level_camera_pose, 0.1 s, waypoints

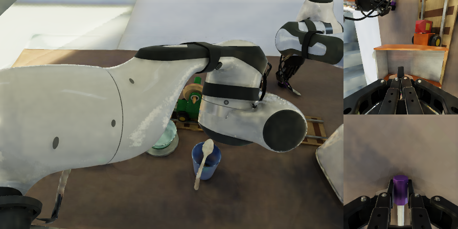R 436 689 723, 1 100 0, 80 0 59, 20. L 211 523 482, 13 63 77, -11 78 -62, 1. Camera 705, -2 77 63, 100 3 0
R609672431501600500580500559020 L553631370513563577489578438001

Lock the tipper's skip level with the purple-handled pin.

R609672431500600500580500560000 L553631370513562577489578438000
